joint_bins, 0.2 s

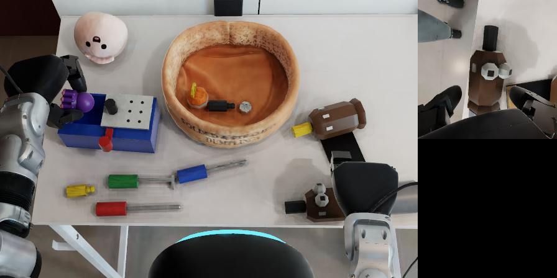R joints 2 -41 33 -26 -64 45 19, 259 -168 39, 10 6 -99, 98 19 11, 65, tips -19 46 129, -20 121 126, -50 44 58. L joints -41 46 -30 36 20 7 -12, 397 245 85, 6 -34 -94, 99 -6 8, 28, tips 9 66 123, 11 102 130, 46 41 54. Camera 1 3 849, 40 4 -92, 3 -100 -3

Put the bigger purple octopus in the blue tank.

128 132 129 137 130 125 120 167 128 128 128 128 128 128 128 128 128 127 125 127 136 129 123 132 58 128 128 128 128 128 128 128 128 128
